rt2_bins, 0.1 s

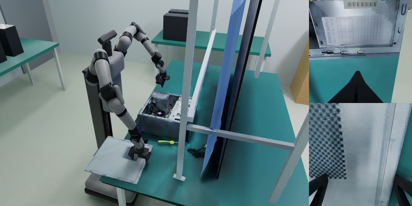R 324 -295 15, -6 0 -100, 100 8 -6, 88. L 259 324 216, -2 0 -100, -100 -1 2, 0. Camera 774 -1207 1153, -29 77 -56, 93 36 0

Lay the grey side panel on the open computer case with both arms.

0 126 128 128 128 129 128 7 128 128 128 128 128 128 255
